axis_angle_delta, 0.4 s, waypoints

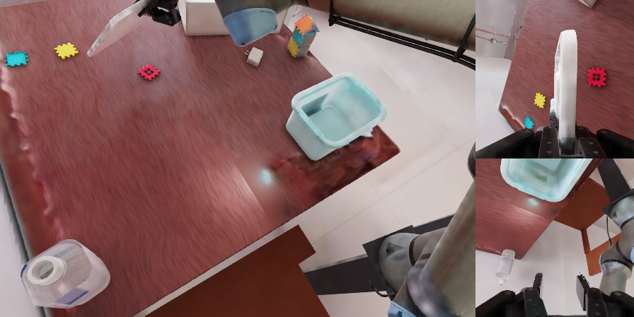R 392 335 401, -50 58 -64, -77 -64 1, 42. L 674 782 266, 50 35 -79, -64 -46 -61, 14. Camera 105 848 686, 38 -30 -88, -34 -93 17

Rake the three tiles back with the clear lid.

right position: 0.0 0.0 0.0; gripper: 4.2
left position: 11.0 12.1 -4.6; rotation: 0.52 -0.85 -0.04 14.3; gripper: 0.0
